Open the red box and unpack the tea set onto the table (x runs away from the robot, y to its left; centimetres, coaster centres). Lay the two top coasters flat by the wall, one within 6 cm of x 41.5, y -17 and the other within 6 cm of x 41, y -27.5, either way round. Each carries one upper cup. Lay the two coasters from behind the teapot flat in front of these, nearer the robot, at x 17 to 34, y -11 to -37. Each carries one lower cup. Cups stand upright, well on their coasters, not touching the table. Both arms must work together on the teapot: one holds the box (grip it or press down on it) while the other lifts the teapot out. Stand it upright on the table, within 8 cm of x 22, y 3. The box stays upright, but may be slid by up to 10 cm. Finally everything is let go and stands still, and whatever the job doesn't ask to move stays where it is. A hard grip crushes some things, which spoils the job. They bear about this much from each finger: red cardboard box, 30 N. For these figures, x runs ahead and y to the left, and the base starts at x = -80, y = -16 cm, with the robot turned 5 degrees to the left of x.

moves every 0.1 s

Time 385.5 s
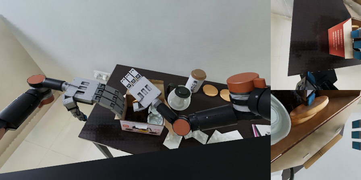C552 R504644352515589543519540410131e605599310 L454635320501600499594499534135e381599281 E492552

R500488501
R500488501e504500501
R500488501e504500501
R501488501
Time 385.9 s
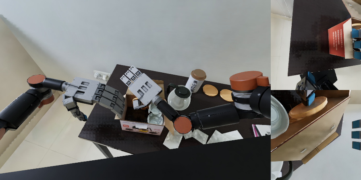C552 R504639352515589543519540410131e606598310 L454635320501600499594499534135e381599281 E492552

R501493501
R500498501
hold
hold
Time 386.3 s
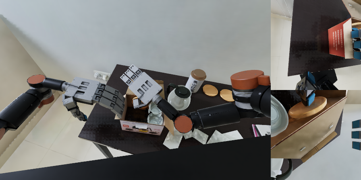C552 R504637352515589543519540410131e606598311 L454635320501600499594499534135e381599281 E492552

R501496500501500501481
R502492500501501501481
R502491500501501501483
R502491499501501501481
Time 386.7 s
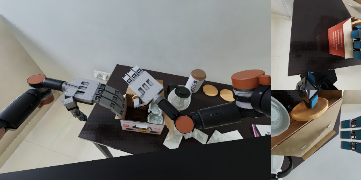C552 R505634352514589544517541411088e607598311 L454635320501600499594499534136e381599281 E492552

R502495499500501501483
R501499498499500502482
R501500498500500501482
R501500498500500501482
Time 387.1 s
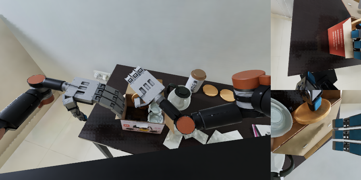C552 R505633351512589543516541410048e607598311 L454635320501600499594499534136e381599281 E492552

R501500498500500501484
R501501497500500501483
R501502495498501501483
R501504493496501502482
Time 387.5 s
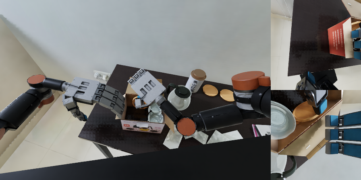C552 R506634349511590542514540409008e608599310 L454635320501600499594499534136e381599281 E492552

R501503494496500501492
R501502497497500499492
R499492497495501500500
R499483495493502500500
